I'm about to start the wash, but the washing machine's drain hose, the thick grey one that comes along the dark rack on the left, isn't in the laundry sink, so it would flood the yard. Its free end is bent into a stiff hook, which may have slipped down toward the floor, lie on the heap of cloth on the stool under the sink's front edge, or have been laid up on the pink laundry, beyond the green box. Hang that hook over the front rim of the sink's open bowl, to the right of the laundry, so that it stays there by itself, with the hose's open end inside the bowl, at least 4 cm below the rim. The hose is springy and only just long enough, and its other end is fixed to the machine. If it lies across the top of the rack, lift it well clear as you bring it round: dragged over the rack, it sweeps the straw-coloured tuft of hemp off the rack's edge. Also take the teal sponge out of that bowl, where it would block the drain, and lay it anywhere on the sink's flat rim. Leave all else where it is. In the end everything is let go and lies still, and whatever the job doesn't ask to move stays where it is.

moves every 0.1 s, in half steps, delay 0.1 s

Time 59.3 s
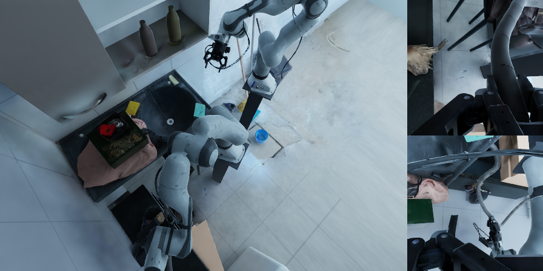C567 R514759470469557424593500462087e640668512 L452802257500581559571459557027e489694317

L500570546517496499490
L501570543518496501490
L503570542518496501490
L504572544518496501490
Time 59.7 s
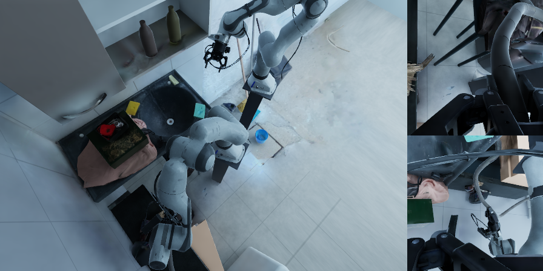C567 R514759470469557424593500462087e640668512 L452817267499573568569451553026e486700314

L506572539515496504490
L506574534511496506490
L510576528504496509490
L511578526500496511490
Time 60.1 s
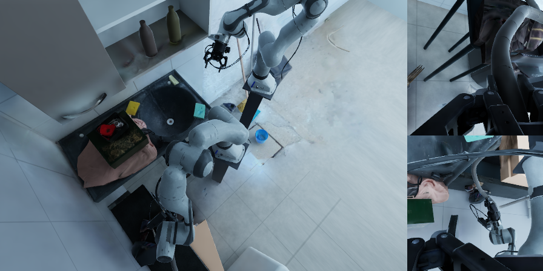C567 R514759470469557424593500462087e640668512 L452830274496568574570449551026e485706311

L514580522495496513490
L518582521494496516490
L516584517489496516490
L514582516488496516490e493520494
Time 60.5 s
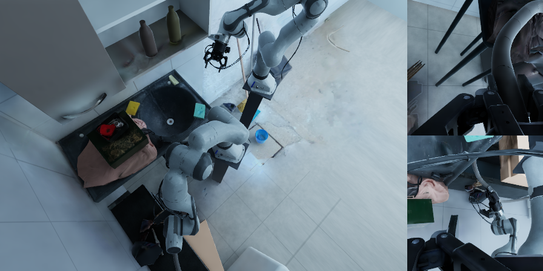C567 R514759470469557424593500462087e640668512 L455848280487570570574459554026e484710309

L508582509484496518490e493524494
L508584508484496518490
L506584504481494517490
L504582500482494519490
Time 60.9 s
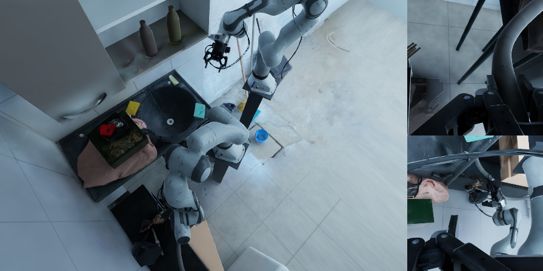C567 R514759470469557424593500462087e640668512 L457862282479575562576473559026e483714308

L502568499483494516490
L501556497487496515490
L499538498491496508490
L499526498493496505490
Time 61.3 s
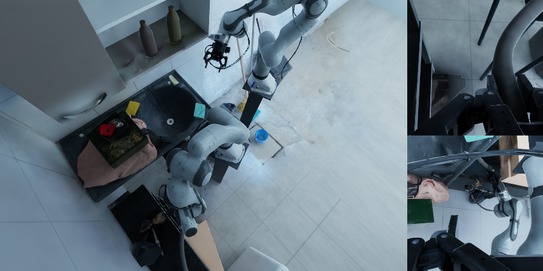C567 R514759470469557424593500462087e640668512 L458876282469579553577488563026e484719305

L498512496
L498504495
L498502496
L498502496
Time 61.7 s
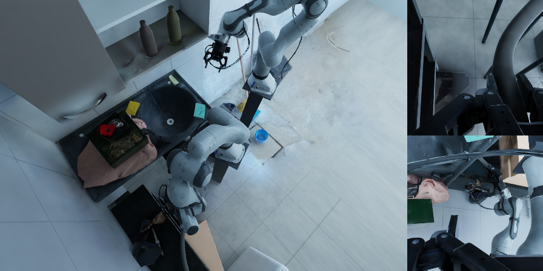C567 R514759470469557424593500462087e640668512 L458877282468579552577489563026e484720305

L497502497
L497502497
L497502497
L498502496
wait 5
L499502498501500502540
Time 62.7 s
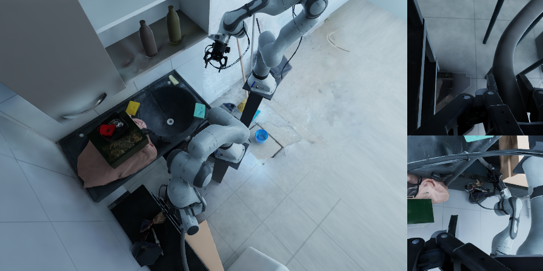C567 R514759470469557424593500462087e640668512 L458877282468579552576489564026e485720304

L499502498501500502540
L499502498500500500540
L501502502500500500532
L500504509502502499524
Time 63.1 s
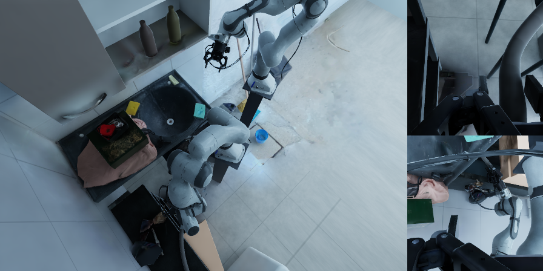C567 R514759470469557424593500462087e640668512 L458877281467579551576490564051e485720304

L499502507500502500515
L499502503500502500507
hold
hold
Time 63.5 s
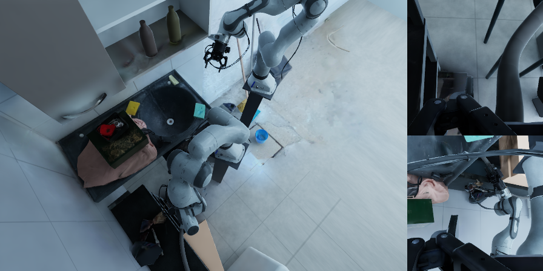C567 R514759470469557424593500462087e640668512 L457877282468579552577490563067e485720305

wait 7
L502474499501502502500
L504448498501506502500
L506408504498516505500
L506388515497524508500
L506400543496536511500
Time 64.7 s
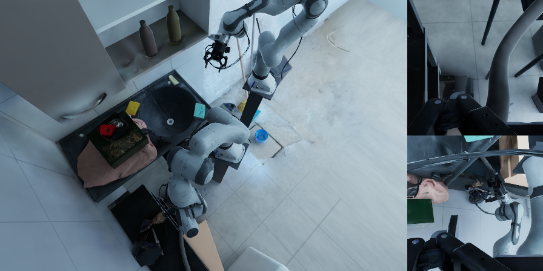C567 R514759470469557424593500462087e640668512 L458863282470579554583494555067e486710308

L509422560497546512500
L509438570497552512500
L508438568496552515500
L512440571494550516500
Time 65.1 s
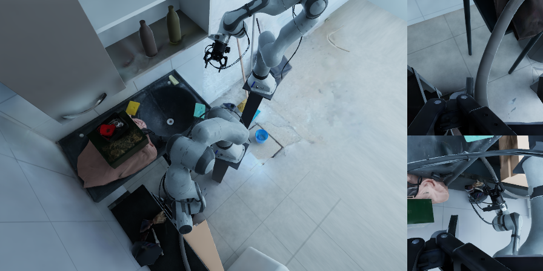C567 R514759470469557424593500462087e640668512 L460848294484578560598504521067e488696317

L516448576494550516500
L517466580496552515500
L516472581496552515500
L519480579494550516500
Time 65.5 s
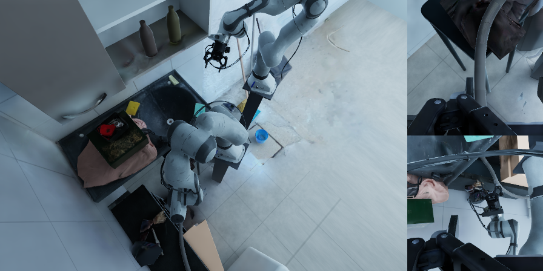C567 R514759470469557424593500462087e640668512 L463840310498579562597516483067e489686326

L522478580494550516500
L522480584494552516500
L521482583493552514500
L523486584494550516500
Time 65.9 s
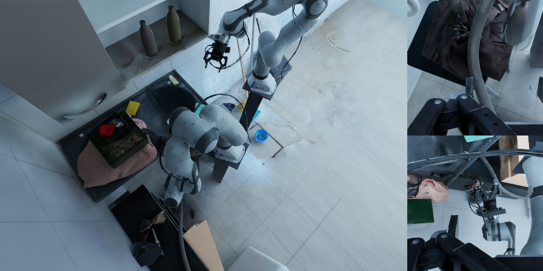C567 R514759470469557424593500462087e640668512 L468837326512582556581524447067e492678335

L527488586494550516500
L531496587494552516500
L533502590494552516500
L530506583495546513500
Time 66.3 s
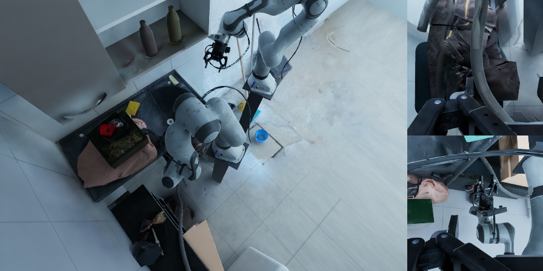C567 R514759470469557424593500462087e640668512 L474836344523586546552530420067e494673345

L529506572495538513500
L519502548498526510500
L512500532499516507500
L503498512499506503500
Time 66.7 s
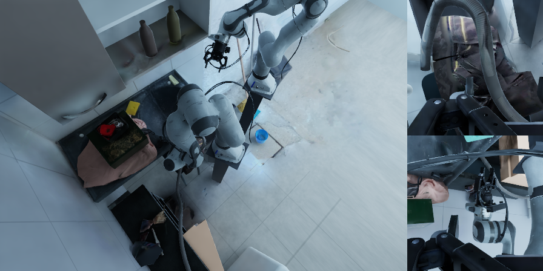C567 R514759470469557424593500462087e640668512 L478837355526588539532531410067e495671350

L502498505
L503498503
hold
hold
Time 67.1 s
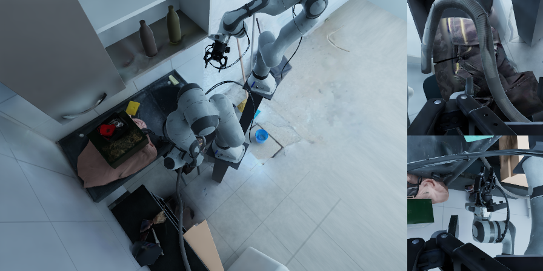C567 R514759470469557424593500462087e640668512 L478837355526588539531530410067e495670351

hold
hold
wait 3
L508534518503496497500
L518570536503490492500
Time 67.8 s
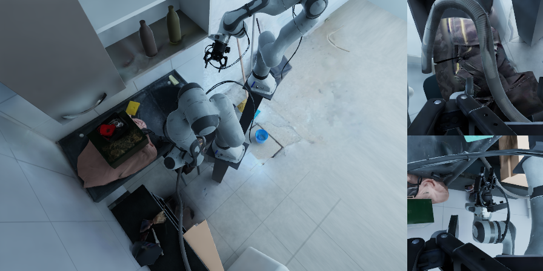C567 R514759470469557424593500462087e640668512 L479838356526588540533531411067e491674349

L522596545504488489500
L517594543505488491500
L511578539506488493500
L515574535504490494500
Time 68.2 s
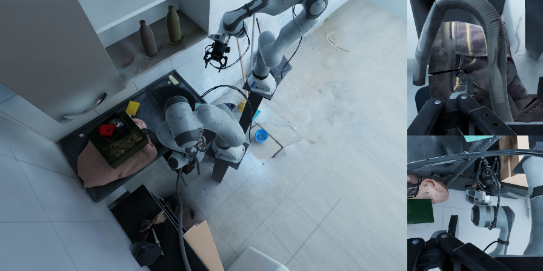C567 R514759470469557424593500462087e640668512 L484856365529585545543530415067e477688342

L514566533
L513556529
L508536518
L505524511
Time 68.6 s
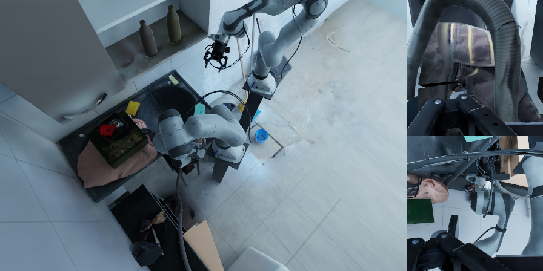C567 R514759470469557424593500462087e640668512 L488867371530584545545530416067e470700336

L497510503
L499504503
hold
hold
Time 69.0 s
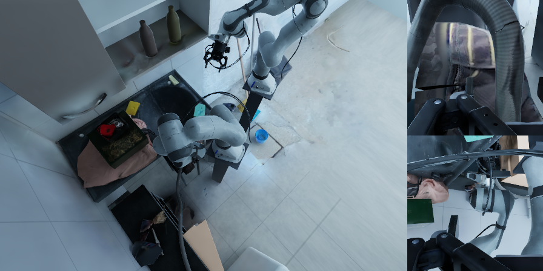C567 R514759470469557424593500462087e640668512 L487868372529584546545530416067e469703334

L498502501500500500460
L498502501500500500460
L500502500500500500460
L500502500500500500460
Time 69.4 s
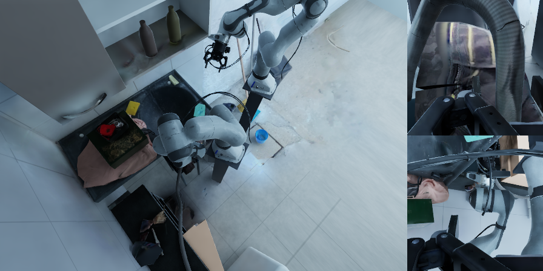C567 R514759470469557424593500462087e640668512 L487868372529584546545530416046e469703334

L500502500500500500460
L500500500500500500464
L500500500500500500473
L500500500500500500473
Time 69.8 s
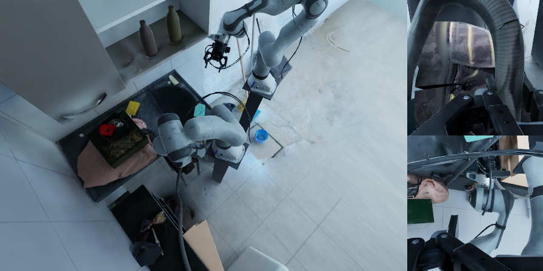C567 R514759470469557424593500462087e640668512 L487869372529584546545530416027e469703334

L500500500500500500473
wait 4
L498490495
L495482489500498500490
L492458471501494497490
L492442456500492496490
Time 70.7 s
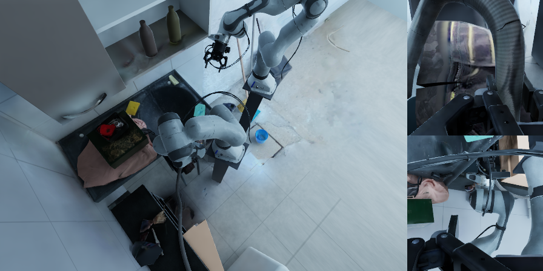C567 R514759470469557424593500462087e640668512 L486866370529584547547530417027e471698336

L498430435498490495490
L506432423495490493490
L506432419494490492490
L498428420495488489490
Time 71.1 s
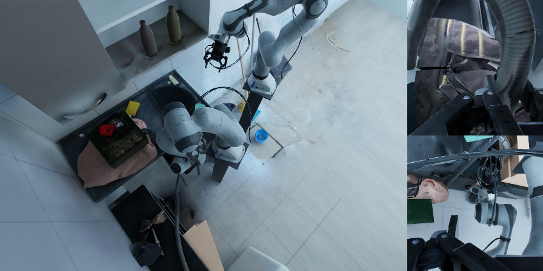C567 R514759470469557424593500462087e640668512 L486854359529583547553527420027e479686340

L489424424493486490490
L487422425493486490490
L499416437494488492490
L513410451497488493490
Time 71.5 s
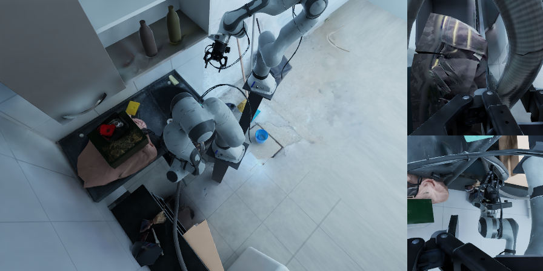C567 R514759470469557424593500462087e640668512 L485839345530582548561522424028e492674345

L523404473498488495490
L525402487500488496490
L518400501501488493490
L514398507501488493490
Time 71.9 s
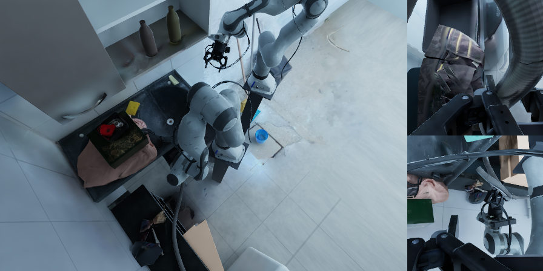C567 R514759470469557424593500462087e640668512 L489817342529580552568520430028e514663352

L504406524500488491490
L495414544500486491490
L475444568500488489490
L459464581500490489490
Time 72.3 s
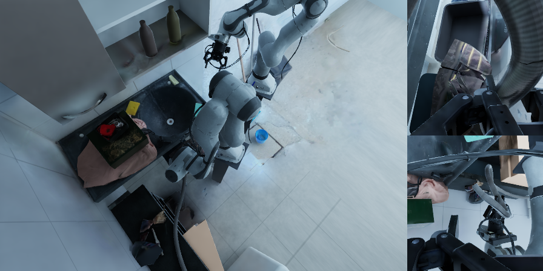C567 R514759470469557424593500462087e640668512 L487800350529578555575517436028e530659360

L448494586499490487490
L448508582498488486473
L454516566496488486474
L461516556496490486474
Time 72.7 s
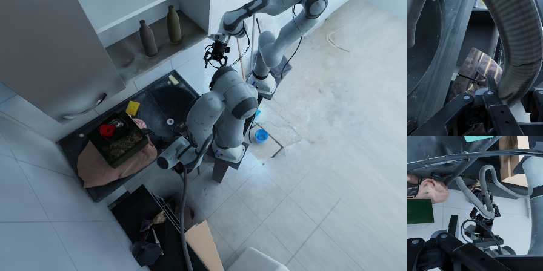C567 R514759470469557424593500462087e640668512 L478801364532577555580509441027e529659362

L475506537498492490490
L485500526499494494490
L493496514
L498496510
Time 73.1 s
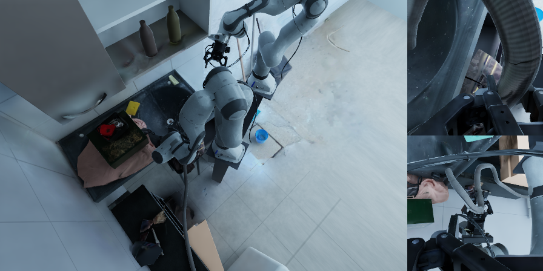C567 R514759470469557424593500462087e640668512 L473803370533577555583503445027e523660362

L500496509
L501496508
L501496508
L501496506
L501496506
L500496504
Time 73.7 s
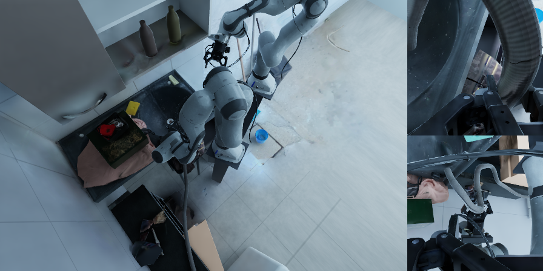C567 R514759470469557424593500462087e640668512 L473803371533576555584503445027e523660362

L499496503
hold
hold
hold
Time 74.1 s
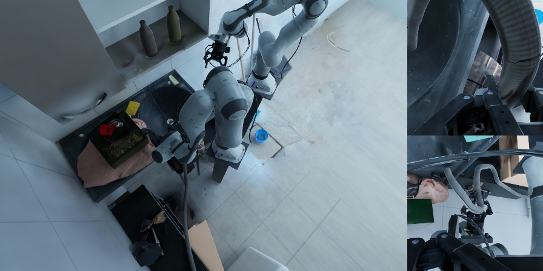C567 R514759470469557424593500462087e640668512 L473803371533576555584503445027e523660362

hold
L497518503497494499490
L492534508495488498490
L491568510489480496490
L489586509487476495490
L494596501490484498490
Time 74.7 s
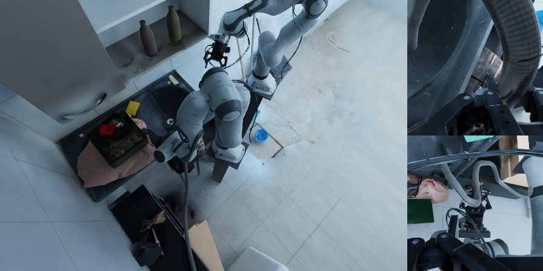C567 R514759470469557424593500462087e640668512 L471813374528578556590498457027e514662361

L498594495495494498490
L500580489
L498570490
L500556491
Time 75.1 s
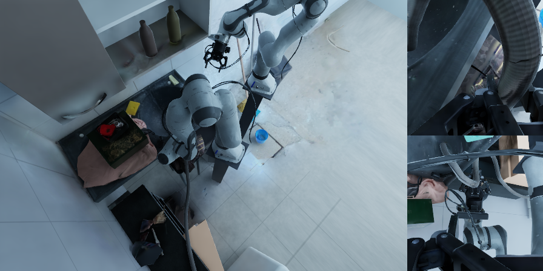C567 R514759470469557424593500462087e640668512 L471828374528579555591496459027e498668359

L502552490
L501538488
L501528488
L500512491
